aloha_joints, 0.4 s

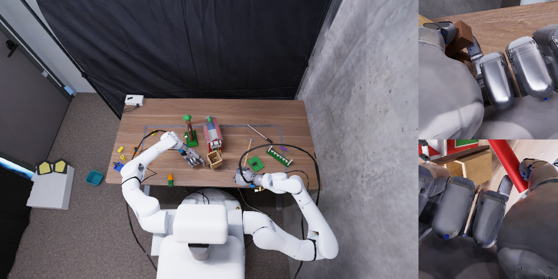R joints -102 -60 53 -146 -49 62 17, 277 -193 236, 51 -11 -86, -34 -94 -8, 13, tips -52 -151 231, -51 -173 232, -28 -145 135, -6 -146 132, 13 -153 122. L joints 2 42 70 -90 -40 60 -52, 394 21 120, -78 -62 -7, 3 8 -100, 14, tips -65 156 214, -67 179 216, -37 152 123, -16 154 122, 3 162 113. Camera -103 -32 1455, 46 2 -89, 1 -100 -2
[0.033, 0.729, 1.218, -1.566, -0.702, 1.056, -0.913, 0.14, -0.065, 0.156, 0.214, -0.067, 0.179, 0.216, -0.037, 0.152, 0.123, -0.016, 0.154, 0.122, 0.003, 0.162, 0.113, -1.787, -1.040, 0.917, -2.541, -0.861, 1.085, 0.289, 0.14, -0.052, -0.151, 0.231, -0.051, -0.173, 0.232, -0.028, -0.145, 0.135, -0.006, -0.146, 0.132, 0.013, -0.153, 0.122]

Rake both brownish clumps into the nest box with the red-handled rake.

[0.036, 0.920, 1.162, -1.759, -0.804, 1.071, -0.877, 0.00, -0.065, 0.156, 0.214, -0.067, 0.179, 0.216, -0.037, 0.152, 0.123, -0.016, 0.154, 0.121, 0.003, 0.162, 0.113, -1.807, -1.054, 0.931, -2.544, -0.872, 1.070, 0.271, 0.06, -0.052, -0.151, 0.231, -0.052, -0.173, 0.232, -0.028, -0.145, 0.135, -0.006, -0.146, 0.132, 0.013, -0.153, 0.122]
